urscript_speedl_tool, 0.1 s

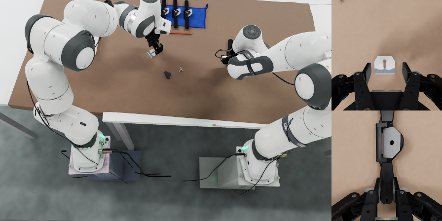R 349 1098 703, 2 98 19, 99 0 -11, 24. L -54 1080 788, 1 100 1, 57 0 -82, 60. Camera 1114, 1 93 37, 100 -1 0

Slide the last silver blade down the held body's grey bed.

speedl(in_tool([0.000, 0.000, 0.000, 0.00, 0.00, 0.00]), a=5) # right
rq_move(255) # right
speedl(in_tool([0.002, 0.000, 0.023, 0.00, 0.00, 0.00]), a=5) # left
rq_move(81) # left
